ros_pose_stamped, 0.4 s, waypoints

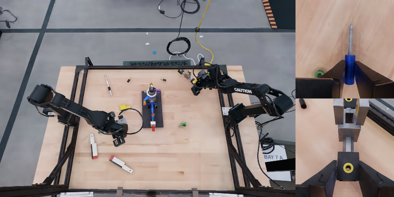R 242 -268 49, 49 50 -71, 71 -70 -1, 25. L -61 174 38, 10 -22 -97, -91 -41 0, 12. Camera -300 -2 1023, 40 2 -92, 1 -100 -2
right_pose: {position: {x: 0.2417, y: -0.2677, z: 0.0494}, orientation: {x: -0.855, y: -0.355, z: -0.348, w: 0.148}}
right_gripper: {position: 0.0251}
left_pose: {position: {x: -0.0611, y: 0.1739, z: 0.0383}, orientation: {x: 0.833, y: -0.540, z: 0.102, w: 0.068}}
left_gripper: {position: 0.0115}

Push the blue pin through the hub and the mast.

right_pose: {position: {x: 0.2417, y: -0.2677, z: 0.0494}, orientation: {x: -0.854, y: -0.355, z: -0.349, w: 0.149}}
right_gripper: {position: 0.0000}
left_pose: {position: {x: -0.0628, y: 0.1770, z: 0.0547}, orientation: {x: 0.834, y: -0.538, z: 0.104, w: 0.069}}
left_gripper: {position: 0.0000}
